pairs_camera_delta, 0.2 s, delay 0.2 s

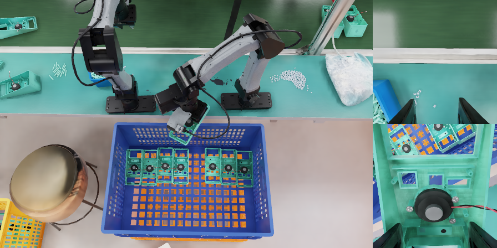R 15 -27 1044, 6 40 91, -86 -45 25, 58. L -230 -380 1128, 2 17 99, 100 -2 -2, 38. Camera 1057, -2 -40 -92

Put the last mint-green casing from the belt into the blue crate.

R: position x=+21 y=+105 z=+84 rotation rx=-1.7 ry=-1.6 rz=-26.0 grip=+12 | L: rotation rx=+0.0 ry=+0.1 rz=+0.0 grip=-1
